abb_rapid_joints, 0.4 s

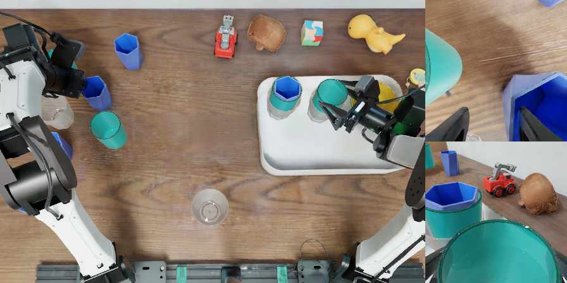R joints -21 115 46 39 -69 -27, 423 -250 117, 63 75 -18, 76 -64 -2, 73. L joints 21 124 98 -46 16 37, 470 389 91, 38 -14 -92, -30 -95 2, 37. Camera 35 51 906, 32 -1 -95, -1 -100 1
T_ROB_R: MoveAbsJ [-21.1,115.2,46.2,39.2,-69.4,-26.7], vmax, fine, tool0;
T_ROB_R: g_MoveTo 72.9;
T_ROB_L: MoveAbsJ [20.6,124.0,98.2,-46.1,15.8,36.6], vmax, fine, tool0;
T_ROB_L: g_MoveTo 37.4;

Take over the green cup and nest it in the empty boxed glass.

T_ROB_R: MoveAbsJ [-20.6,115.4,46.1,40.0,-68.9,-26.2], vmax, fine, tool0;
T_ROB_R: g_MoveTo 62.3;
T_ROB_L: MoveAbsJ [19.7,124.5,97.0,-45.3,16.7,36.9], vmax, fine, tool0;
T_ROB_L: g_MoveTo 37.8;
